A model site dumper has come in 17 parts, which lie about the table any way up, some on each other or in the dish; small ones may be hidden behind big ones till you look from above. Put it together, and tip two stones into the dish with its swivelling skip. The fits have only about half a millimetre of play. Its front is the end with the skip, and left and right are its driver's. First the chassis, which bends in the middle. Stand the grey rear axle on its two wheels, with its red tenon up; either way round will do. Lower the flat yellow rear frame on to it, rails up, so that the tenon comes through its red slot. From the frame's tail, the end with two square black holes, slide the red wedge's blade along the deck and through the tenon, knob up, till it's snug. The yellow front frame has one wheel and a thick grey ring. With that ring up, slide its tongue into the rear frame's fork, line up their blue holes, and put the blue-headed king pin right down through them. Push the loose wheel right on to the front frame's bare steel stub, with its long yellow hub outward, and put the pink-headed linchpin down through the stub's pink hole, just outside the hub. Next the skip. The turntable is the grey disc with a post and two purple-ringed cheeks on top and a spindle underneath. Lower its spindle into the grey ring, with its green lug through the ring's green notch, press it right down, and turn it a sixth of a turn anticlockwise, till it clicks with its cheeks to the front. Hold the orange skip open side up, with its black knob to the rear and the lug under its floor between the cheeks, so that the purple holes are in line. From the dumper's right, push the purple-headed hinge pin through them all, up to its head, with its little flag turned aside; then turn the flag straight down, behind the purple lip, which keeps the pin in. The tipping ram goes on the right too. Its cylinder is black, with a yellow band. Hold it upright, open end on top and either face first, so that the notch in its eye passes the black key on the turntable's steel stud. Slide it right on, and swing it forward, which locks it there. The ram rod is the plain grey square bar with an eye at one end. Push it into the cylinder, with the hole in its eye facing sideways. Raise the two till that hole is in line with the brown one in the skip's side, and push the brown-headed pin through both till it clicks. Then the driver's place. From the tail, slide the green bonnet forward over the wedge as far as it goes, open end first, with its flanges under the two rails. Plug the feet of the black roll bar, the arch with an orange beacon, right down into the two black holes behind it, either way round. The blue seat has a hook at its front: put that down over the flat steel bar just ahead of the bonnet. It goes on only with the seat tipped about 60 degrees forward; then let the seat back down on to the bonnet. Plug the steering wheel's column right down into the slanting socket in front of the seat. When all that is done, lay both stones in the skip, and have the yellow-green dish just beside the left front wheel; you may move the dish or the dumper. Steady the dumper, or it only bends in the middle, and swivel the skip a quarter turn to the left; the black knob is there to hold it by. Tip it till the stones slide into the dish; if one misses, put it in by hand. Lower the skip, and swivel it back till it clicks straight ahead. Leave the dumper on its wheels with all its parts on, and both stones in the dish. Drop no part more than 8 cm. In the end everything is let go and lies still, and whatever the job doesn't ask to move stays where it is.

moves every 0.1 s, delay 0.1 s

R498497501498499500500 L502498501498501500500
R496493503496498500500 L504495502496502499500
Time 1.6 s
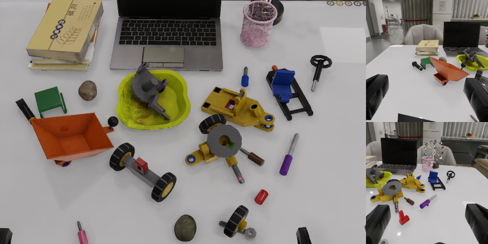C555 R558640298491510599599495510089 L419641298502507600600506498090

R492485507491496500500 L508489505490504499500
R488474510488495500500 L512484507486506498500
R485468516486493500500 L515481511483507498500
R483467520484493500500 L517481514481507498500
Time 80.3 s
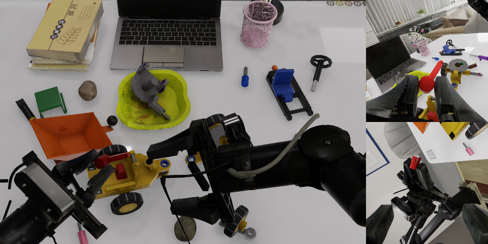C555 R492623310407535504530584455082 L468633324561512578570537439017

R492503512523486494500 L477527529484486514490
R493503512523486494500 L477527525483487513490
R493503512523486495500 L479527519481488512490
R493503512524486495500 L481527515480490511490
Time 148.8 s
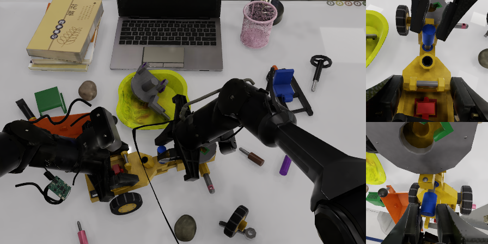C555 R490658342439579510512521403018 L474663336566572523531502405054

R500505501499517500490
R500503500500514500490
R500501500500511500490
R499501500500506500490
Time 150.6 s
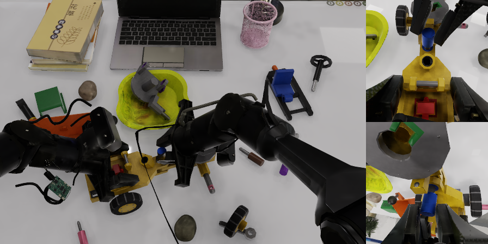C555 R490660342442579520496522402018 L474663336566572523531502405054

R500506500498497501490
R500506501498503502490
R500507501497510502490
R500507501497515502490
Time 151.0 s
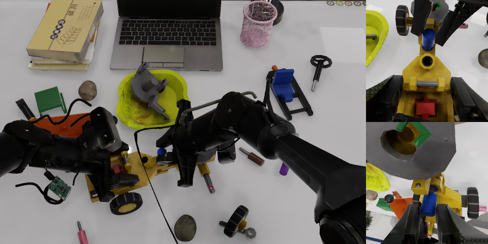C555 R490660342441579519499522403018 L474663336566572523531502405054

R500506501498514502490
R500504501499510501490
R500505500499500500490
R500505500499492500490
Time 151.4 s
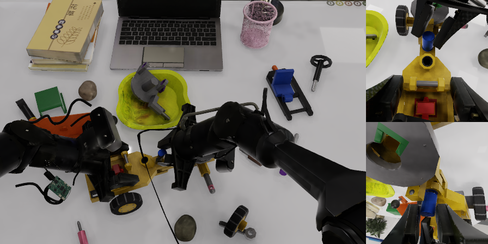C555 R490662342443578524487521403018 L474663336566572523531502405054

R500506500500487500490
R499506501500484500490
R499506500499487500490
R499506500498490501490
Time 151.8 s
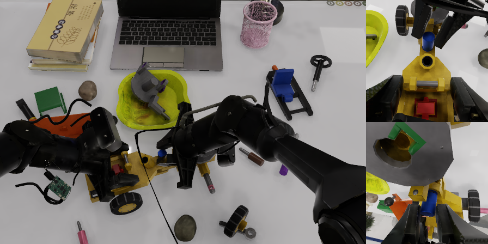C555 R490662342441579518501522402018 L474663336566572523531502405054

R499506500498495501490
R499506500498498501490
R499506500
R500505500
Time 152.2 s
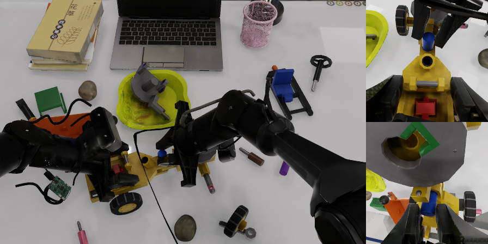C555 R490662342440579514507522403018 L474663336566572523531502405054

R499506500
R499505500
R500504500
R500503500
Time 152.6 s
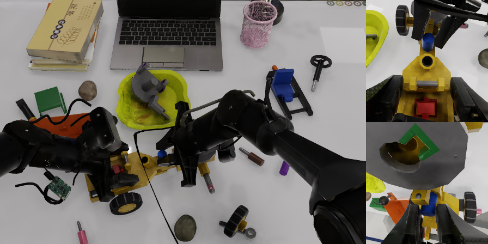C555 R490663342439578513506521403018 L474663336566572523532502405054

R500503500
R500502500
R500502500
R500502499
R500502499
R500502500
R500502500
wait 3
R500502500500500500514
R500502500500500500510
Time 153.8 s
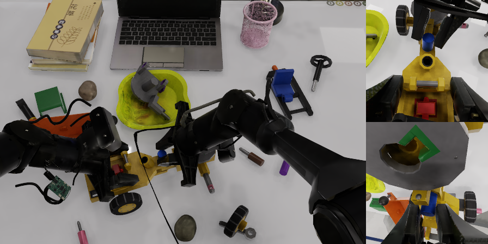C555 R489663342439578513506521402018 L474663336566572523532502405054

R500502499500500500507
R500493499
R499488501
R499488501
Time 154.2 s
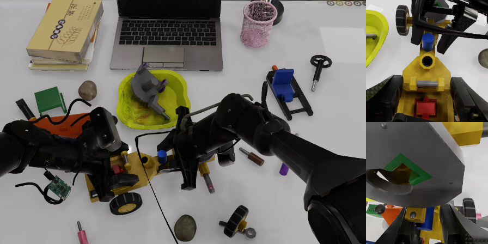C555 R490666342440579511506519402027 L474663336566572523532502405054

R499490500
R499492500
R502492499
R506491499
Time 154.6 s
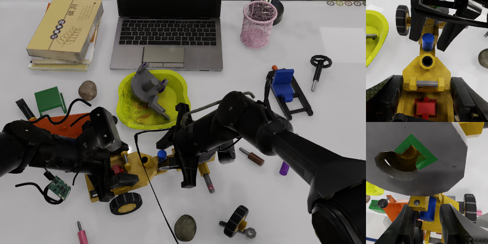C555 R490664342439578513506521402027 L474663336566572523532502405054

R513484498
R520479496
R521481496
R519486496
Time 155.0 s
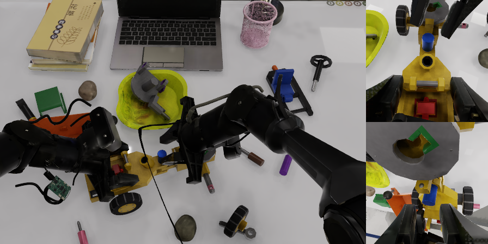C555 R492657342438577514506523403027 L474663336566572523532502405054

R512495497
R508501498498500498500
R505504499 L499500499500500500514
R504504500 L499500499500500500510
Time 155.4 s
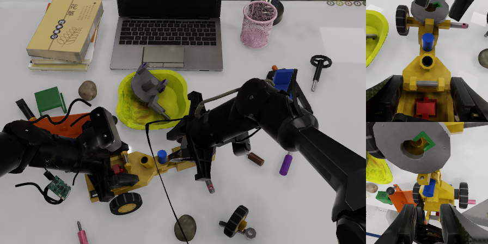C555 R495654341438577514506522403027 L474663336566572523532502405056

R504503500 L495495498500500500506
R504503500 L491490497
R503503500 L488486496
R502502501 L487483496
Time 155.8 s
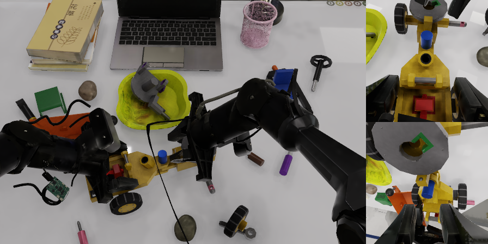C555 R496654341439578513506522403027 L473663335566572522531501405064

R501502501 L488484496
L490486496
L491489497
L493491498
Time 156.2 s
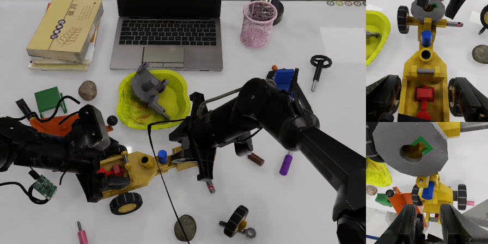C555 R496654341439578513506521402027 L470659334566572522530501405064

L493492499
L493491498
L492490498
L494491499
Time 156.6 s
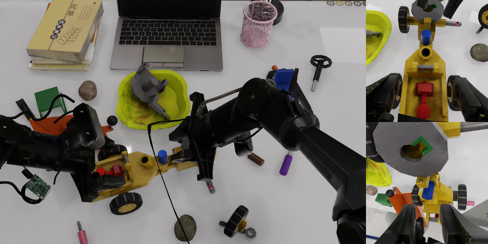C555 R496654341439578513506521402027 L468657334566572522530501405064

L496494499
L498495500
L498496501
L498496501
L498496501
L499497501
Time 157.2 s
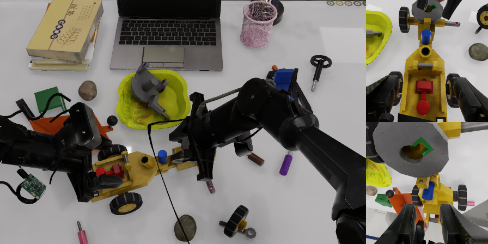C555 R496655341439578513506521402027 L467656333566572522530501405064

L499498501
hold
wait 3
R503498500501499498500
R507496501503499497500
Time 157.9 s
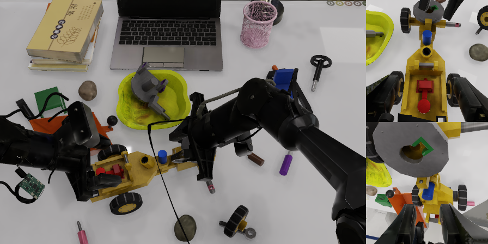C555 R496655341439578513506521402027 L467656333566572523531501405064

R516492502507498493540
R524487504511497490540
R533480505514496487540
R539477506516496485529
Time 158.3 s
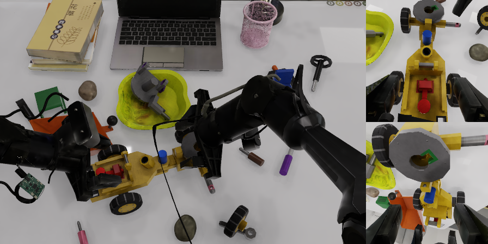C555 R501653342445582517511527404067 L467656333566572523531501405064

R542477507517496483516
R543477508519496482505
R542482510520496482500
R541487511520496483500
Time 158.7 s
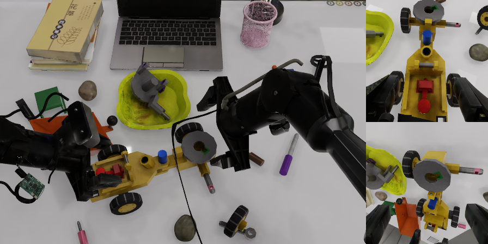C555 R514645344458586528522540411089 L467656333566572523531501405064

R538491514521496483500
R537491517523495483500
R535490517524494483500
R535488518524493483500
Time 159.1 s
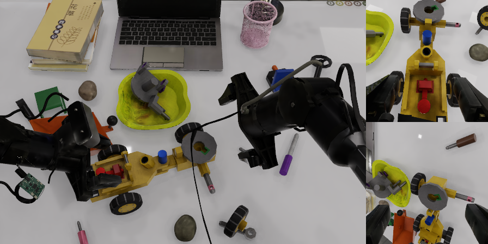C555 R525643346470586542533551420089 L467656333566572523531501405064

R533486517524493482500
R532485516524492482500
R529483515524491481500
R528482515523491481500
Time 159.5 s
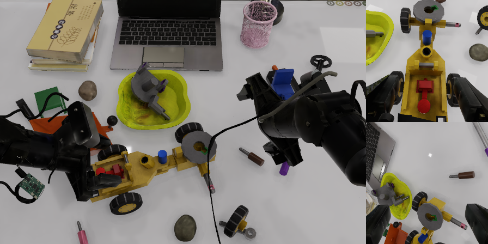C555 R535640348480580556548558434089 L467656333566572523531501405064

R525480513523490481500
R524478512523489481500
R521477511524488480500
R518476511524488480500
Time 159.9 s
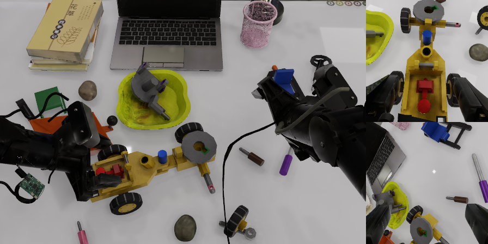C555 R543637349487572568563559449089 L467656333566572523531501405064

R515476509523488479500
R512475508523487479500
R509475506522486479500
R506474505522485480500
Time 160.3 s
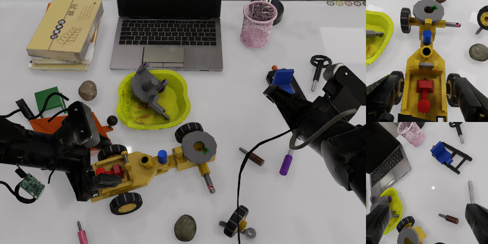C555 R549632348493562578578552466089 L467656333566572523531501405064

R502475503522484480500
R500475501522484480500
R496476499521483479500
R494476498520483479500
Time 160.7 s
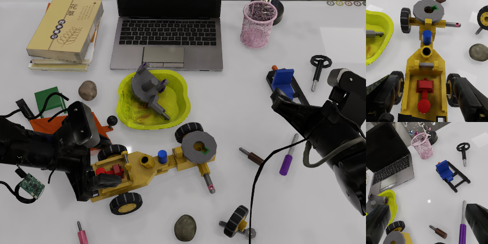C555 R552627346493548587591538486089 L467656333566572523531501405064

R490478496520482479500
R487479494520482480500
R484481492519481480500
R482482491519481481500
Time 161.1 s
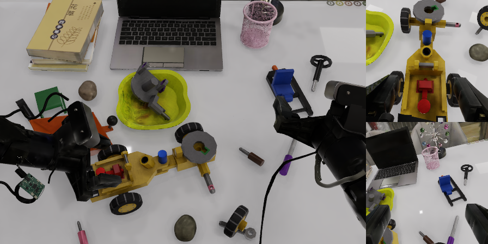C555 R552624343489538592598522503089 L467656333566572523531501405064

R480484489518481481500
R478486487518480481500
R476488485517480482500
R474491483516479482500
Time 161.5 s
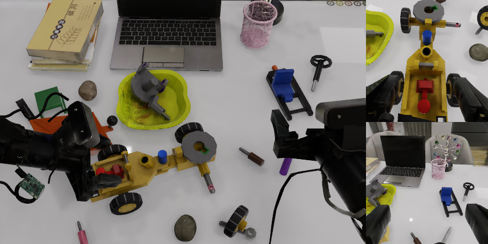C555 R550621338482528594598500519089 L467656333566572523531501405064

R472495481515479483500
R470499479514478483500
R470512478509479485500
R471523478505479487500
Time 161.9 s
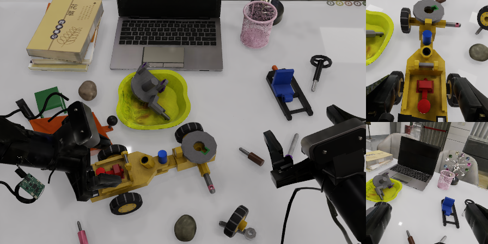C555 R545621332470521593591477534089 L467656333566572523531501405064

R477520484502484492500
R479525485499486495500
R480530485496487496500
R480538483494486496500
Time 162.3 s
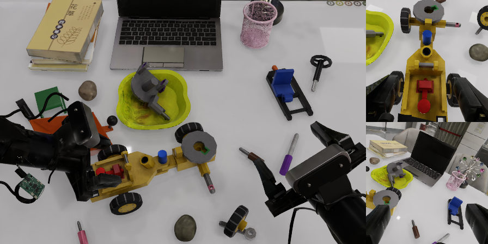C555 R541628326461525589583466545089 L467656333566572523531501405064

R483527488495489498500
R482528486494488499500
R481533483493488499500
R480541478491486498500
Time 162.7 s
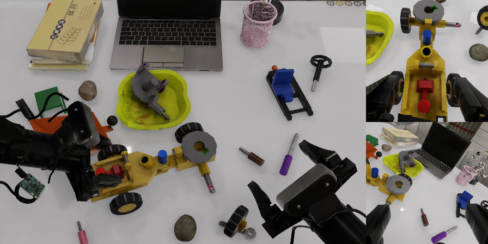C555 R538637321457532584576463553089 L467656333566572523531501405064

R480542474490486498500
R479540472490486499500
R480535474490487501500
R480533473490487502500
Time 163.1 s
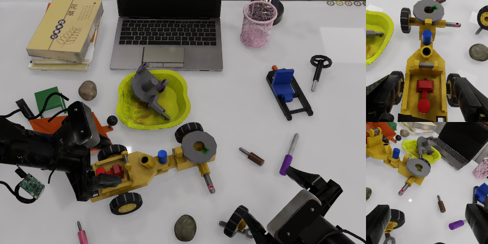C555 R535648314451541577568463563089 L467656333566572523531501405064

R481530473491487502500
R482526475491488503500
R482524479492489504500
R483521483492490505500
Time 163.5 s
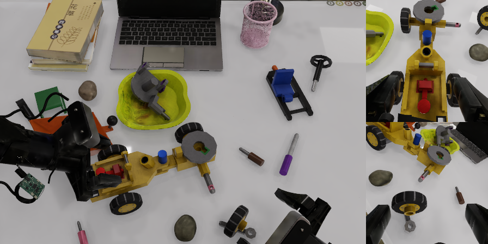C555 R533657307446548569561466571089 L467656333566572523531501405064

R484517487494492505500
R486512494495495506500
R487510499496496507500
R488507500497496507500
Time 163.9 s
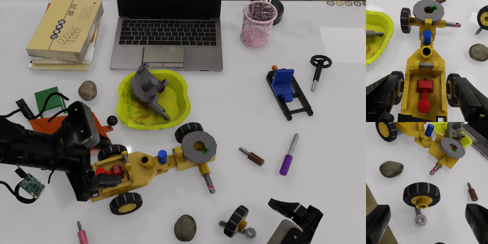C555 R532662305444552565557468575089 L467656333566572523531501405064

R488506500498496507500
R488505501498497507500
R489505502498497507500
R489503500499497507500
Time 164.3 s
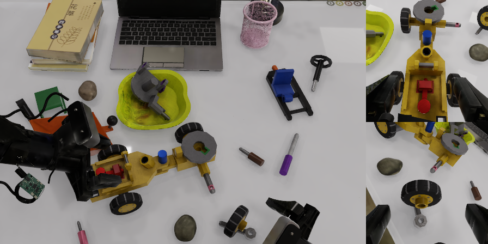C555 R532665306444553564557469576089 L467656333566572523531501405064

R488501500499497506500
R488500500500497506500
R489500499499497506500
R489499498499497506500
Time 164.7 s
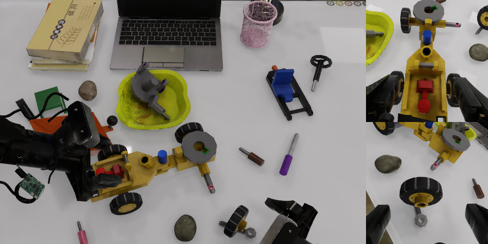C555 R532667307445554563558470576089 L467656333566572523531501405064

R488498498499496507500
R488498498500497507500
R488497498500497507500
R490495498501497506500
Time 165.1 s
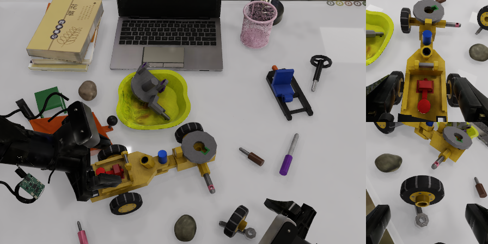C555 R531668307444554563558471577089 L467656333566572523531501405064

R493496498500498504500
R495498498500498503500
R497500498
R498500498
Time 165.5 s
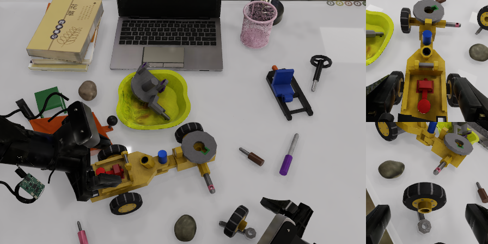C555 R529667307440551562557473578089 L467656333566572523531501405064

hold
hold
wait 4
R498502503
R496504505
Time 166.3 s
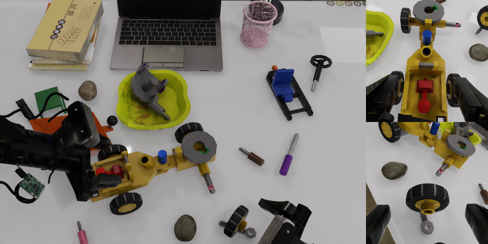C555 R529667307440551561557474578089 L467656333566572523531501405064

R492507510
R490508514
R489506516
R490503516503502501500
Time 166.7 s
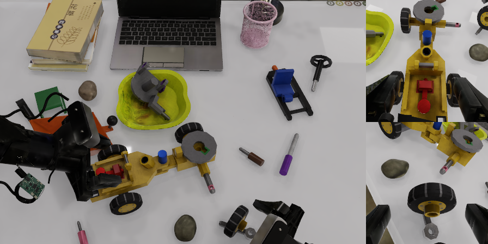C555 R526671308440553560557475579089 L467656333566572523531501405064

R493500513503501501500
R495498510503501500500
R496496507
R496495505
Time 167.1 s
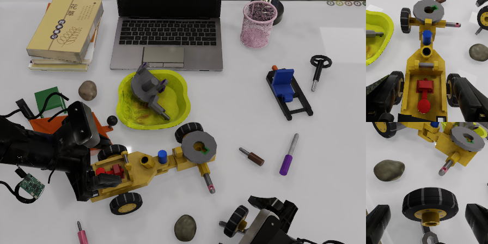C555 R525672311441553561558475578089 L467656333566572523531501405064

R497495504502499500460
R498496504502499500460
R498497503502499500460
R499498501501499500460
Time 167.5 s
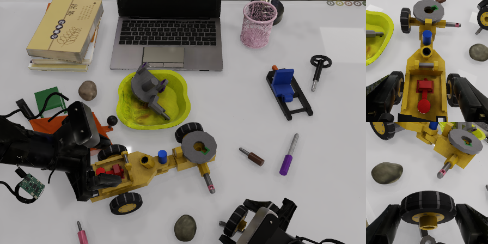C555 R525672312441552562558475577064 L467656333566572523531501405064

R499498501501499500460
R499498500501499500460
hold
hold
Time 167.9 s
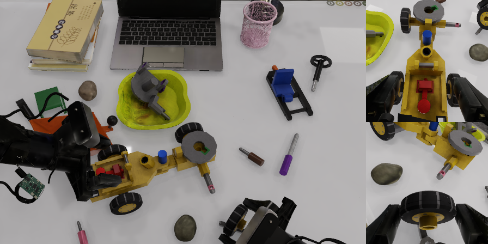C555 R524672312441552562558474577064 L467656333566572523531501405064

R500490500
R500481500
R500476499
R501477499
R502486500
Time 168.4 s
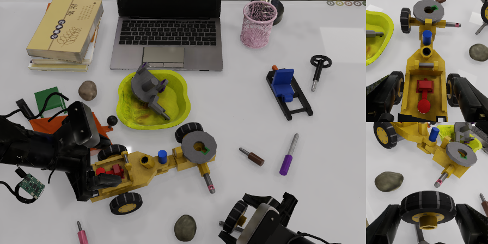C555 R524665312439550562556472578064 L467656333566572523531501405064

R502494500498502501490
R503499501498502501490
R503500502
R503500503499503500490
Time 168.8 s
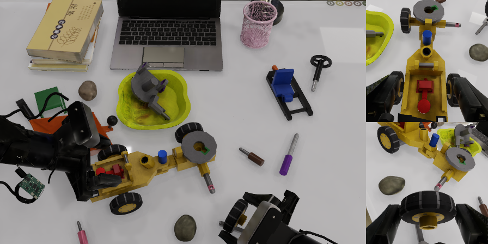C555 R523663311439551560555473579064 L467656333566572523531501405064

R504500503499503500490
R503500503499503501490
R501500502
R501500502
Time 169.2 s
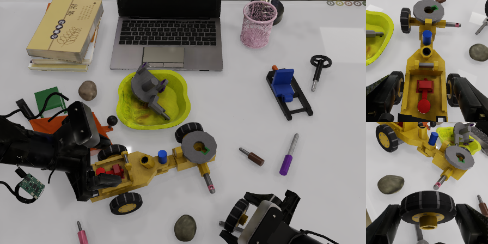C555 R524663311440552561556473578064 L467656333566572523531501405064

hold
hold
hold
R498499501500501502490 L502496500
R497498503499503503490 L503491501
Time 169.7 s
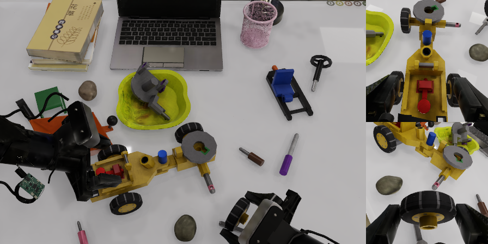C555 R524663312440551562557474578064 L467655334566572523531501405064

R493495505498506507490 L509483504500500500494
R490494507497508510490 L514476505500500501494
R490495509496510512490 L526479508500501502488
R490495509495511512490 L535484511500501502488
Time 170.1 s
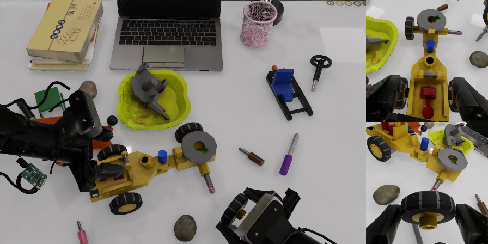C555 R523661314441548565566481573064 L470650336566571524532502405057

R492495506497508509490 L529493509500500502488
R492496505497508508490 L530506510499499501490
R492498504497507508490 L532513512501499501494
R492498504497507507490 L534515515
